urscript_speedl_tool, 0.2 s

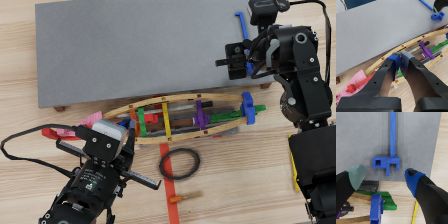R 160 701 292, -6 95 30, 99 2 15, 55. L -60 612 148, 36 42 83, 92 0 -39, 0. Camera 824, 0 97 26, 100 0 0

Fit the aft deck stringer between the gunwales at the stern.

speedl(in_tool([-0.008, 0.010, 0.047, 0.00, -0.01, 0.00]), a=5) # right
rq_move(115) # right
speedl(in_tool([0.000, 0.000, 0.000, 0.00, 0.00, 0.00]), a=5) # left
rq_move(255) # left
